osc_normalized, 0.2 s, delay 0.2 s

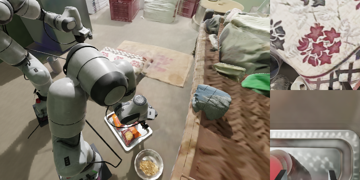R 405 -255 84, 13 7 -99, -3 -100 -7, 53. L 377 471 304, 1 -1 -100, -29 -96 0, 86. Camera 73 -608 1008, 41 52 -75, 79 -62 0

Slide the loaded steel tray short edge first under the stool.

[0.007, -0.071, 0.004, 0.024, 0.028, 0.005, -0.08, 0.000, 0.000, 0.000, 0.000, 0.000, 0.000, -0.95]
